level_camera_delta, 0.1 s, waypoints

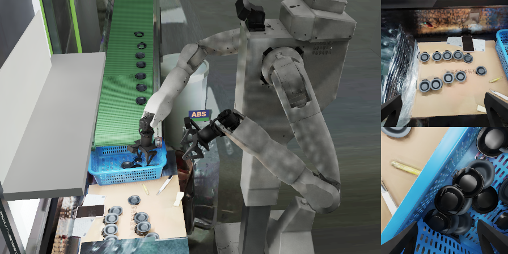R -236 1284 1589, -15 98 -11, -70 -3 71, 65. L -24 944 1224, -79 61 -6, -8 1 100, 89. Base. Head -6 61. Camera 1418, 0 56 83, 100 0 0

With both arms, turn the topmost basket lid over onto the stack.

R500507505500500500501 L500500500501500502500 B500500501 E500500
